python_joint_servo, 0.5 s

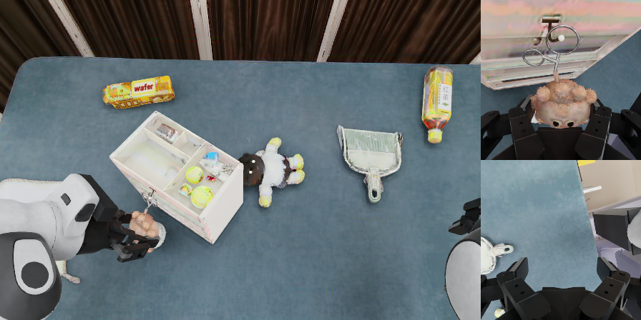R joints -8 -40 -4 -154 -4 112 49, 312 -327 288, -4 0 -100, -97 24 4, 85. L joints -29 -31 34 -171 -33 154 24, 352 188 165, 22 -50 -84, -65 -72 26, 60. Camera 220 -10 855, 38 3 -92, 6 -100 0
right.servo_j([-0.148, -0.704, -0.074, -2.695, -0.065, 1.952, 0.850])
right.gripper.move(0.085)
left.servo_j([-0.508, -0.545, 0.595, -2.993, -0.567, 2.684, 0.422])
left.gripper.move(0.060)

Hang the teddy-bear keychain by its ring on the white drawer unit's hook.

left.servo_j([-0.546, -0.474, 0.621, -2.963, -0.651, 2.713, 0.518])
left.gripper.move(0.021)
